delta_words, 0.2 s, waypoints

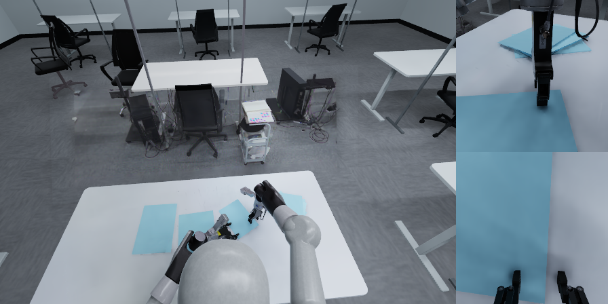R 134 1164 584, -11 99 -7, 82 13 55, 44. L 8 1166 522, 71 53 47, 55 0 -83, 69. Camera 1183, -1 71 70, 100 2 0

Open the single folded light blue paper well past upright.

R near 1 tipaway 0 open 1 L left 3 up 6 away 1 tipaway 0
